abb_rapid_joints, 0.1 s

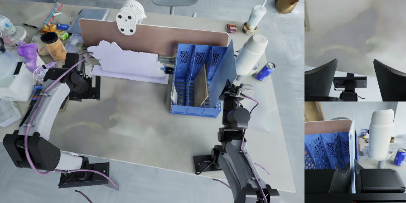R joints -7 35 10 42 7 2, 289 -364 254, 93 -23 30, -22 -97 -7, 4. L joints -10 83 81 -65 -3 -7, 296 262 188, 39 -1 -92, -4 -100 0, 83. Camera -143 -6 874, 50 -2 -86, -7 -100 -2
T_ROB_R: MoveAbsJ [-6.8,34.8,9.8,42.4,6.6,1.7], vmax, fine, tool0;
T_ROB_R: g_MoveTo 4.4;
T_ROB_L: MoveAbsJ [-10.4,83.3,81.2,-64.9,-3.1,-7.0], vmax, fine, tool0;
T_ROB_L: g_MoveTo 83.3;

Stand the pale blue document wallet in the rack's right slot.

T_ROB_R: MoveAbsJ [-7.5,34.8,8.5,43.1,4.4,3.4], vmax, fine, tool0;
T_ROB_R: g_MoveTo 0.0;
T_ROB_L: g_MoveTo 84.1;
